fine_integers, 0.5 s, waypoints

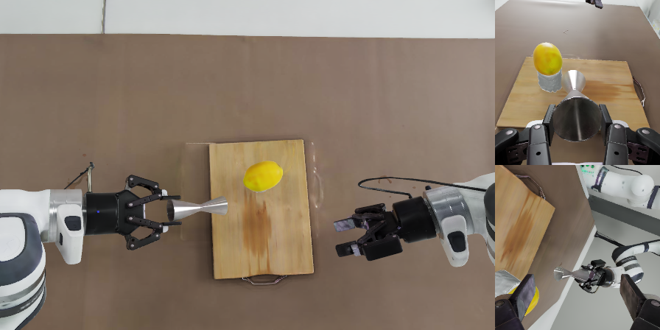R 416 -164 206, -25 90 -35, -43 22 88, 87. L 469 146 170, 4 -87 -50, -100 -7 5, 47. Camera 462 12 856, 14 -2 -99, 0 -100 2
41618,-16413,20627,-7898,24115,17625,8749,46867,14620,16980,16584,-15005,9117,4741

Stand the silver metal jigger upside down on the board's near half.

41339,-15093,20647,-3842,23454,20638,8820,42267,6330,19901,14102,-13117,11608,744
